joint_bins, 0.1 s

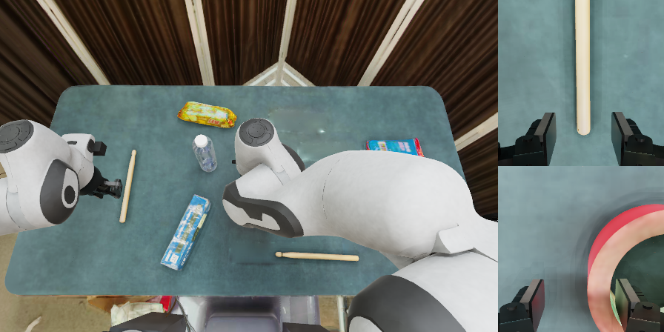R joints -2 25 24 -131 -22 153 80, 487 -32 45, 2 1 -100, -100 -7 -2, 48. L joints 16 -5 -2 -153 0 148 -34, 402 353 124, 0 -1 -100, 6 -100 1, 38. Camera 220 -35 847, 37 2 -93, 7 -100 1

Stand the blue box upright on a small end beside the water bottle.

126 117 135 126 137 120 114 144 128 128 128 128 128 128 128 115
